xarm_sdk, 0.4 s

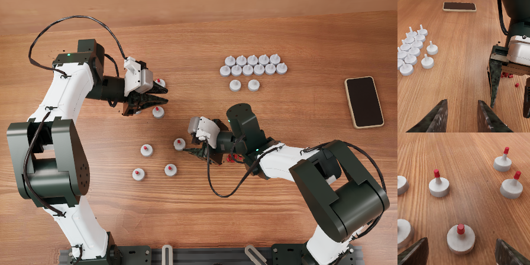R 296 51 58, 21 86 -47, 97 -24 -1, 56. L 376 111 167, 2 -91 -41, -100 -3 2, 26. Camera 27 9 911, 32 2 -95, -1 -100 -3
right.set_servo_cartesian([296.3, 50.9, 58.1, -179.0, -61.9, 75.2])
right.set_gripper_position(518)
left.set_servo_cartesian([375.9, 111.1, 166.9, 177.4, -66.0, -85.9])
left.set_gripper_position(246)

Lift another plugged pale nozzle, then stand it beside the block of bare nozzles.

right.set_servo_cartesian([299.3, 69.6, 18.4, -178.4, -61.6, 74.6])
right.set_gripper_position(521)
left.set_servo_cartesian([377.5, 113.3, 167.7, 177.5, -66.0, -85.7])
left.set_gripper_position(243)
